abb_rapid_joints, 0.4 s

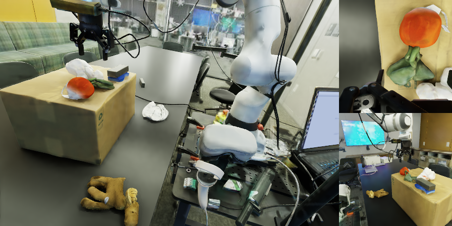R joints -54 32 78 -103 -31 108 118, 597 139 401, 0 -1 -100, 100 9 0, 89. Camera 179 664 566, 17 -86 -49, -95 -28 15
MoveAbsJ [-53.5,31.7,78.4,-102.8,-31.3,108.0,117.9], vmax, fine, tool0;
g_MoveTo 89.2;

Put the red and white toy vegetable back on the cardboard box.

Stop;
